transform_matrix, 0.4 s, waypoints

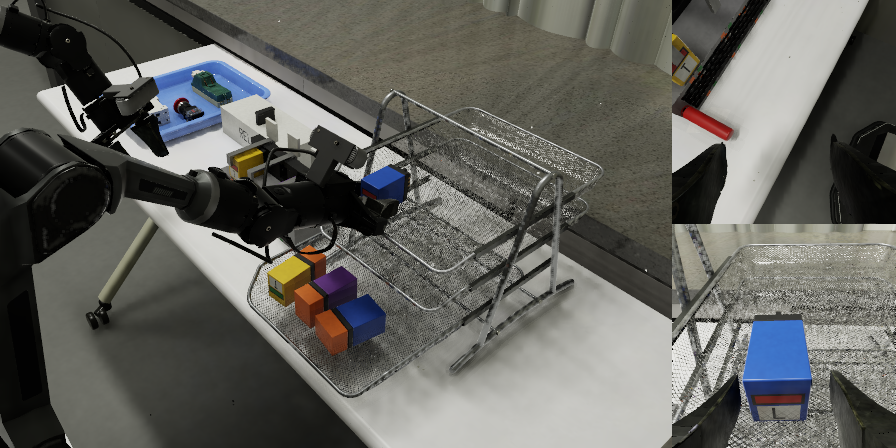R 508 -229 180, 94 6 -33, 7 -100 1, 55. L 328 130 124, 31 -47 -83, -86 -51 -4, 69. Camera 4 -789 704, 49 63 -61, 79 -61 1
right matrix: 0.325 0.071 0.943 0.508 0.032 -0.997 0.064 -0.229 0.945 0.009 -0.326 0.180; gripper: 0.055
left matrix: 0.403 -0.860 0.313 0.328 -0.724 -0.509 -0.466 0.130 0.560 -0.039 -0.827 0.124; gripper: 0.069

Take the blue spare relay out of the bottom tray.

right matrix: 0.215 0.039 0.976 0.447 -0.014 -0.999 0.043 -0.239 0.976 -0.023 -0.215 0.191; gripper: 0.056
left matrix: 0.427 -0.867 0.256 0.321 -0.733 -0.498 -0.464 0.128 0.530 0.011 -0.848 0.108; gripper: 0.070
